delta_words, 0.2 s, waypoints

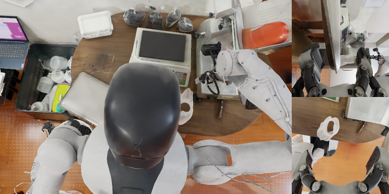R 278 843 336, -2 99 17, 99 0 11, 120. L -370 1178 235, 50 0 87, 0 -100 0, 73. Camera 1198, 1 95 30, 100 -1 0

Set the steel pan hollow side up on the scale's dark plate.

R right 0 tipaway 0 L right 14 away 19 ccw 1 close 2
